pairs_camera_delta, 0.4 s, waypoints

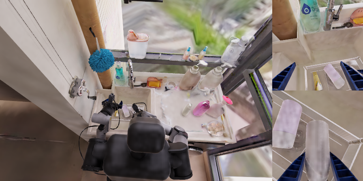R 3 224 1361, -22 0 98, 87 -46 20, 51. L -177 87 1205, 19 -39 90, 97 19 -13, 102. Camera 1187, 2 -51 -86

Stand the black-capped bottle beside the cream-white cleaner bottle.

R: position x=+37 y=-53 z=-75 rotation rx=+2.4 ry=+4.9 rz=-19.3 grip=-17
